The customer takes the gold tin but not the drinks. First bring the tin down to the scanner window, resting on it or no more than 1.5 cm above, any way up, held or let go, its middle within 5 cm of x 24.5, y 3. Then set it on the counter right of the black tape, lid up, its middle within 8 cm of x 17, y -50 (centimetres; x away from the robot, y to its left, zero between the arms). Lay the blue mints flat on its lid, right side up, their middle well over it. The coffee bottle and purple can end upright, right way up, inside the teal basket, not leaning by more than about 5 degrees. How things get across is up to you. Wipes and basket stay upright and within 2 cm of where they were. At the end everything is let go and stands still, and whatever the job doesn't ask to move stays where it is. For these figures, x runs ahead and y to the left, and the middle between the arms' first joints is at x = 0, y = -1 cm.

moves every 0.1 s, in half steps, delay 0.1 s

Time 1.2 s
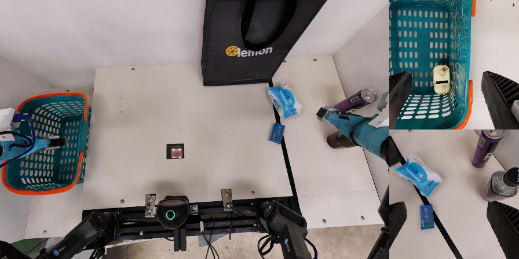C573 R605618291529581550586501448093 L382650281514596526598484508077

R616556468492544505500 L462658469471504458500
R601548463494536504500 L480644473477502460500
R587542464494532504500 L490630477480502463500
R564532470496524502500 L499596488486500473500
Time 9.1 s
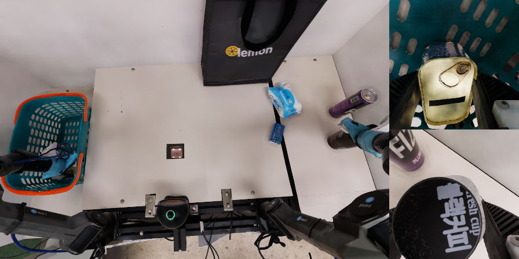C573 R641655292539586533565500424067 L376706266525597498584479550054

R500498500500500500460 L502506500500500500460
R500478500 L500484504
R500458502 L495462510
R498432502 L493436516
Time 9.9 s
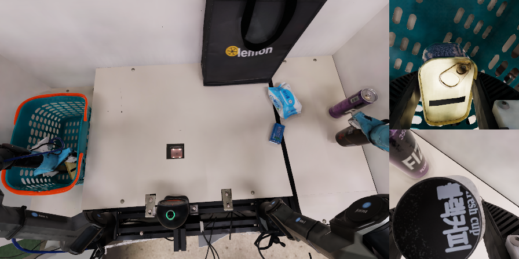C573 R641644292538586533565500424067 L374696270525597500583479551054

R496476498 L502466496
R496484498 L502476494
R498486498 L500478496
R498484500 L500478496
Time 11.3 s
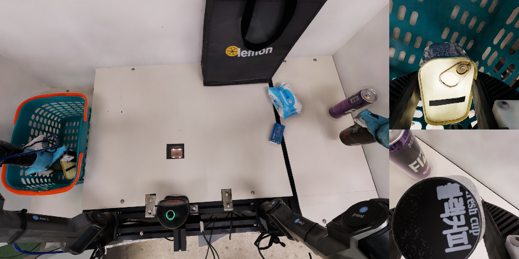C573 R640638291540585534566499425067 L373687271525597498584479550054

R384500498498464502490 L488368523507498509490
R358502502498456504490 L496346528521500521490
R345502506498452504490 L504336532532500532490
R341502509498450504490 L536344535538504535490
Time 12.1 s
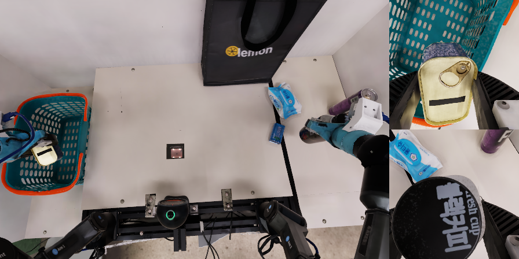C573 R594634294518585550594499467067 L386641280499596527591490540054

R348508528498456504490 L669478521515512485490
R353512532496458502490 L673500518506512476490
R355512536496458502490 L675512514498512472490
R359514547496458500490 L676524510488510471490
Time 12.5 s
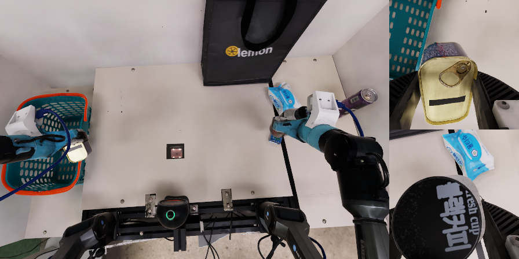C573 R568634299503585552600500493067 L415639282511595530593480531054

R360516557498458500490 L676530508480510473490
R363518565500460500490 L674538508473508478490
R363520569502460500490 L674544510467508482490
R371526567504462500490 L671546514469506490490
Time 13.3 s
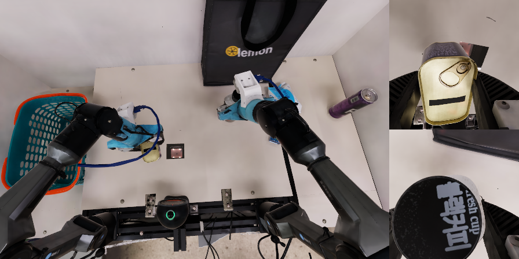C573 R531641316484586548595499532067 L465652282522597497594479525054

R438560530502482502490 L590572508490500501490
R457560519502488502490 L559570510
R473560510500492502490 L541568515
R484552503 L525554514
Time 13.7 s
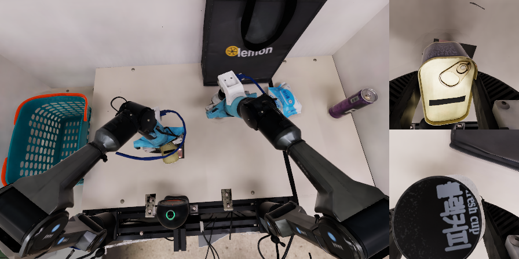C573 R523649321480586548591499541067 L478663282519598490596484525054

R488544499 L516546507
R490530497 L510530503
R492520497 L508520503
R492516497 L508512503
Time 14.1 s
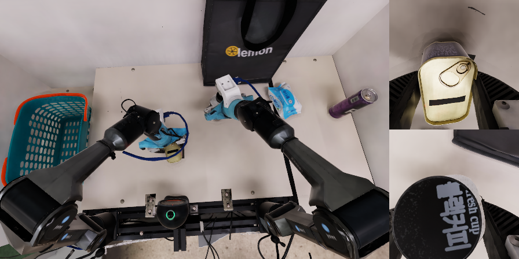C573 R522654321479586547591499542067 L480669283520598491595483526054

R492514497 L506510502
R494514496498498500526 L506510502500500498526
R494514496498498500526 L506510502500500498526
R494512496500498500522 L504508502500500498522
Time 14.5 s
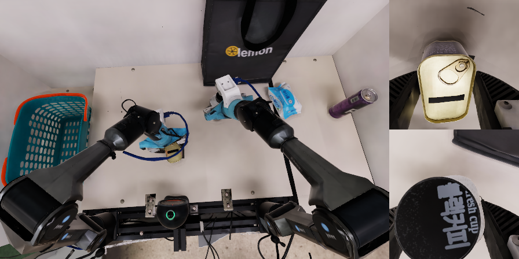C573 R522654321479586547591499542078 L480669284521597491595482526065

R496510496500500500505 L502508500500500500505
R498506498 L498508498
L498506498
L498504498
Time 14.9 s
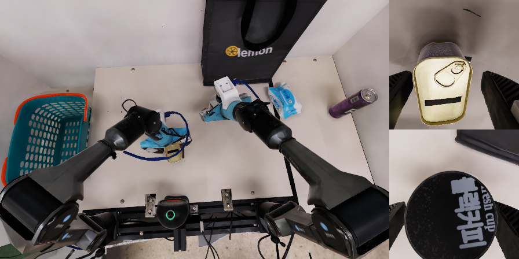C573 R521655320478586547590499543092 L481669284521597492595481526078

hold
hold
hold
R507478488 L498484500
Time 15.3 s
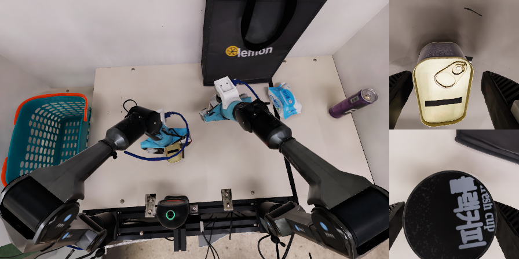C573 R521655320478586547591500542092 L481670284521597492595482526078

R514458475 L498468500
R535426456500504500500 L506444506504508502500
R556406442500508500500 L513420513508512503500
R588404438500520500500 L524410526522522503500
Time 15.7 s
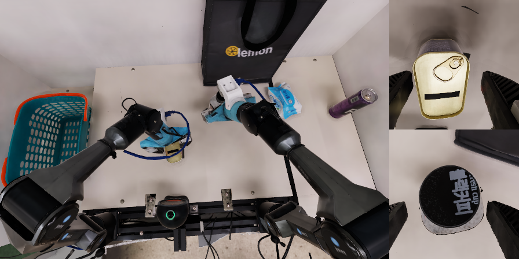C573 R523648317478585548591500541092 L481666284521597491595482524078

R618410442500532500500 L532410532530530502500
R644430452500542500500 L539418541538536503500
R657444461500548500500 L541424545540538503500
R664462471502552498500 L545430547540542505506
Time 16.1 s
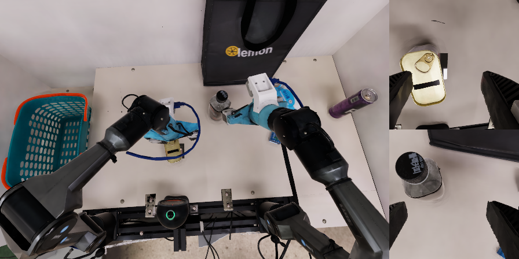C573 R541632310486583554597501525092 L488654289519598503598481506078

R666472475502556498500 L545434549538542505506
R668482481504556498500 L547442549538542507505
R669488485504558498500 L547448549536542506500
R669494491506558498500 L549452549534542506500
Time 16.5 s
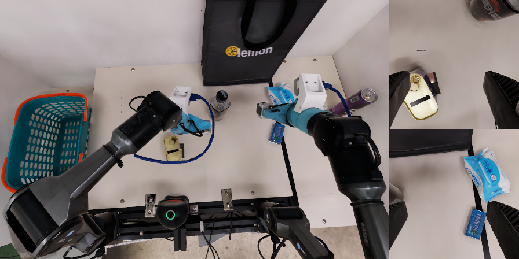C573 R568628308504582557600500493092 L496644296520596518597484479085

R667496497508558499500 L551452552534544506500
R668500505508558497500 L552452554532544504500
R668502509508560497500 L552452554530544504500
R669500514510560495500 L551454550528540502506
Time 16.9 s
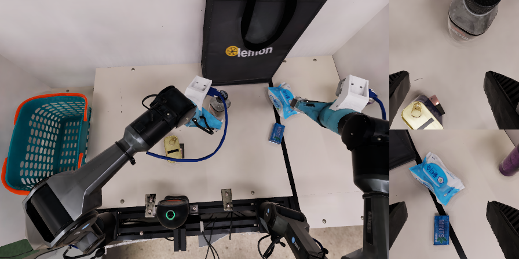C573 R599629308526580554590500456092 L506638305524593529587492452085

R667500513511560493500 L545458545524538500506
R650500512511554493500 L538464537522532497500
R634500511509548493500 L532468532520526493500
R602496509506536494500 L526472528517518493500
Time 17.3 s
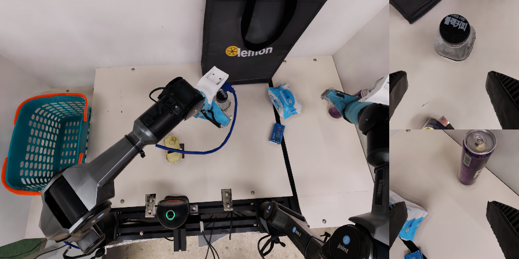C573 R623632310544578545572500431092 L513634311530589534576499435090

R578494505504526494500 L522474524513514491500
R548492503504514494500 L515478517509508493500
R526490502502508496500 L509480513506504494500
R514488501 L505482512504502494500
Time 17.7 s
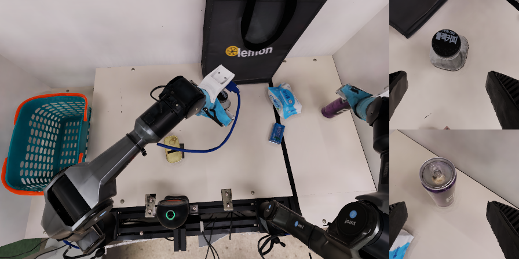C573 R631633311550576541564499423092 L515633312534587535572500430090

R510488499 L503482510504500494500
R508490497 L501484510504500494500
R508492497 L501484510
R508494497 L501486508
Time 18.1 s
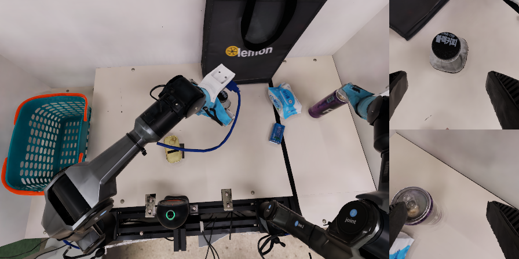C573 R632632311550576541564500423092 L516632313535587535571500430090

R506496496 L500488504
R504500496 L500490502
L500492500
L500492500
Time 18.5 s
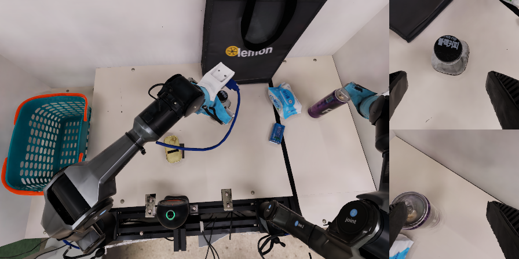C573 R633631311551575541563500423092 L516632314536586536571500430090

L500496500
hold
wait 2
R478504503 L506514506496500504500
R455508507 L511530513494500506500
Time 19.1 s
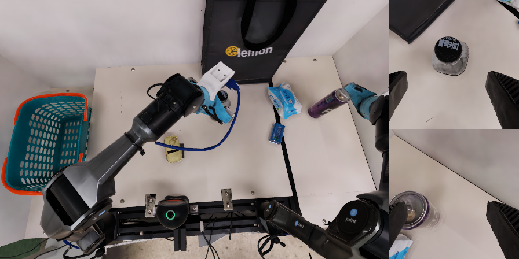C573 R633631311552575541563499422092 L516630314536585537571500430090

R431528517502502500500 L517558519489500511500
R414544528502504502500 L519584519485500515500
R441560536 L517592519485500515500
R473572542 L515590517487500513500
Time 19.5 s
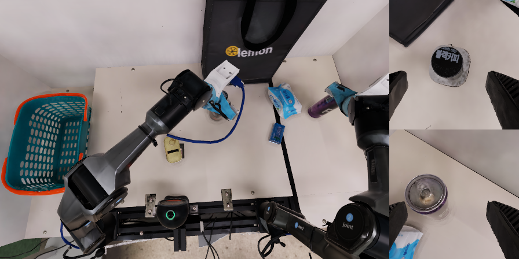C573 R623636314552575540562499421092 L520637318534588534571500430090

R503576540 L513578517491498509500
R513572541 L513568515493500508500
R516554537 L511556511494500506500
R518544529 L509548511
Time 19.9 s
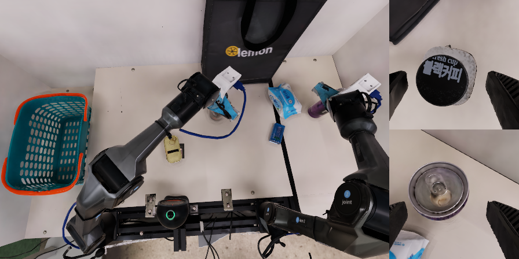C573 R624647320553576539561498421092 L522648320530590530571500430090

R517530521 L505538508
R513518519 L504530506
R507506515 L504522504
R501500512 L502516502
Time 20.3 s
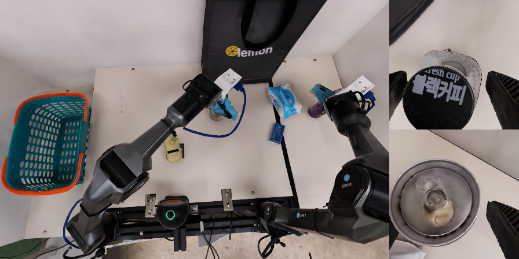C573 R627653322553576538561498421092 L523653322529591529572500430090

R497498508504500498460 L500512500500500502460
R497498508504500500460 L500512500500500502460
R495498508504498500460 L500512500498500502460
R493500508502496500460 L498514498498500502460
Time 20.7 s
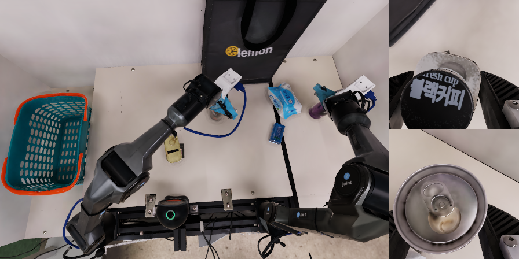C573 R627653323553575539560499420057 L524653322530591530572500430067

R494500506502498500460 L498512498498500502460
R496500504500498500460 L498512498498500502460
R496500502500498500460 L498512498
R498480500 L487496487
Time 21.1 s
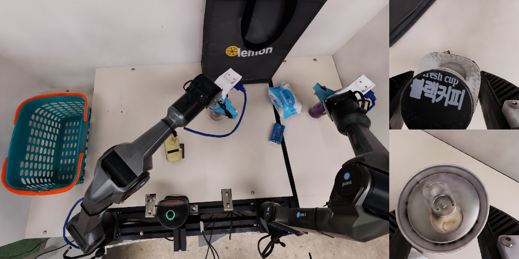C573 R627653323553575540560499420057 L524653322530591530571500430066

R498458500 L476480476
R498434498 L465460462
R500412496 L459440457
R498420494 L464432464
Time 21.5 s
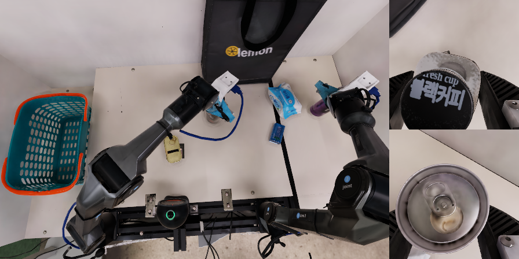C573 R627646324552575540562499421057 L519651317528592528572500430066

R499436492 L472436472
R499464492 L481458483
R498480494 L489476489
R498488494 L494484494
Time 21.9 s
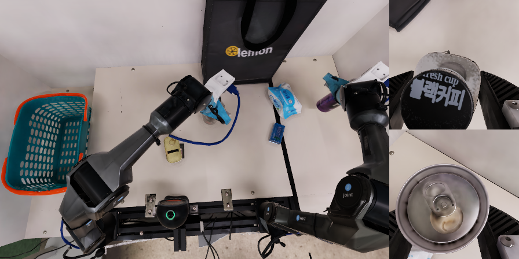C573 R627639325552575540562499422057 L516645315529591529572500430066

R498490494 L494486494
R498490496 L496484496
R498490496 L496484496
R498490496 L498486498
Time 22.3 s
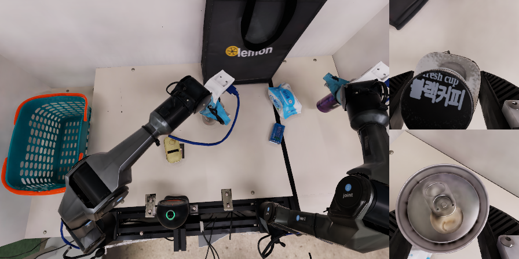C573 R627639324552575540562499421057 L516644314528591529572500430066

R498492498 L498488500
R500496500 L500494500
hold
hold
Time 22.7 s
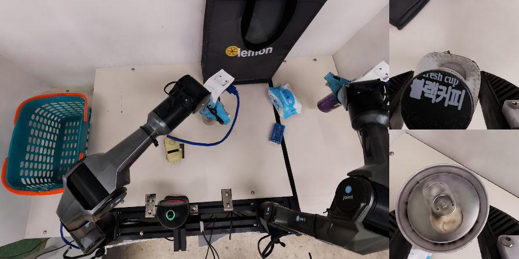C573 R627638324552575540561499421057 L515643314529591529572500430066

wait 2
R482482501500496500490 L476484500500494500490
R462464499500490500490 L452470501500488500490
R418460500500478500490 L406464500500478502490
R381464504500468500490 L370468501498470502490
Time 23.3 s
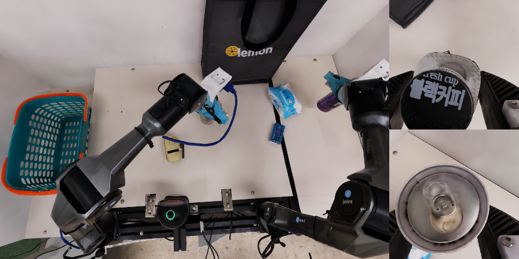C573 R623635324551575542564499423057 L512639313529591530573499432066

R351480504498460500490 L342476501498462502490
R338496499496456502490 L329478504500460502490
R332508497496454502490 L327480506502458502490
R332510497496454500490 L329482506502460500490
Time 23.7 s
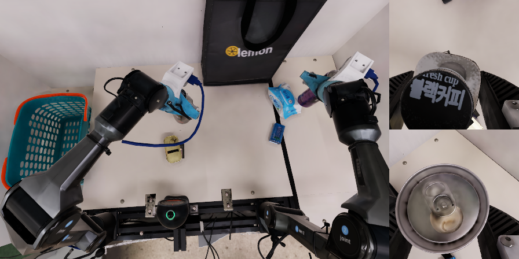C573 R599629325540574553580500439057 L486633313521592533586499448066

R334514497498454500490 L329484504502460500490
R336514497498456500490 L329486502502460502490
R338514497498456500490 L330486500502460502490
R338514499498456498490 L330488500500462502490
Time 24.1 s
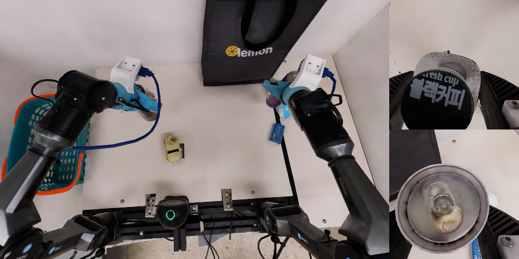C573 R566630325521575562594500467057 L454628314512591540596499474066

R338516497500456498490 L326492498498462502490
R340520499500456498490 L326496494498462502490
R340524501498456498490 L330502490496464500490
R333520507500454498490 L332504491496464500490
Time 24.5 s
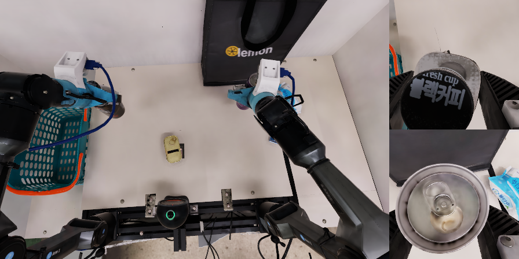C573 R543631324507576565599500489057 L427625314502591542600500494066

R329516510502454498490 L334512493496464500490
R327514510504452500490 L334514497498462500490
R327516508504452500490 L334528501498464500490
R325518506502452500490 L333540503498464498490
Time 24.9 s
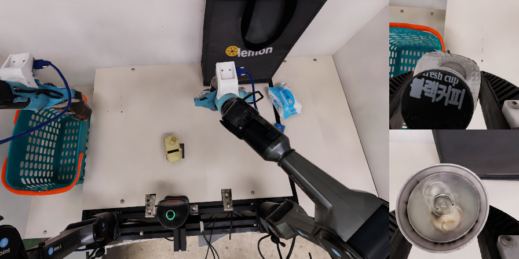C573 R515634325491576565599499515057 L398626312493591540599501517066

R323520504502452500490 L341562505500466498490
R323522502502450500490 L347578510502466500490
R324524500502450502490 L369608511502472500490
R324524500500450502490 L389634511502476500490
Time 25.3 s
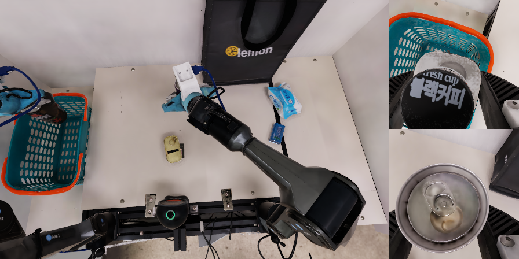C573 R484637325472576559590498544057 L369637312484591537592500539066

R328524500500452502490 L427660507500484498490
R332526499502454502490 L455672507500490498490
R350530498502458500490 L480666507
R364534497500462498490 L491654507
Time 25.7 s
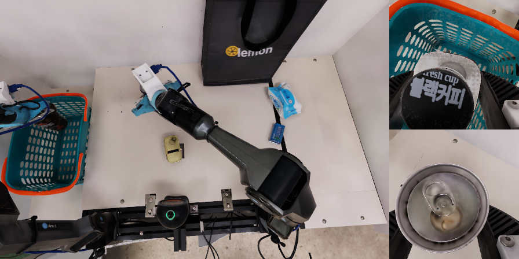C573 R456641325456575550575500566057 L359663312482592536589500546066

R386538496498468498490 L496634506
R402540495498472498490 L498618504
R430546495498480498490 L498598504
R450550497500484500490 L498584502
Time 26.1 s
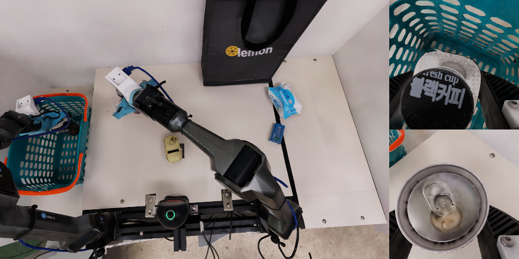C573 R440646325450575543564500577057 L359680313482592536589499545066

R472548498500492500490 L500566500
R484540501 L500554498
R488522503 L502536496
R492512501 L502524494
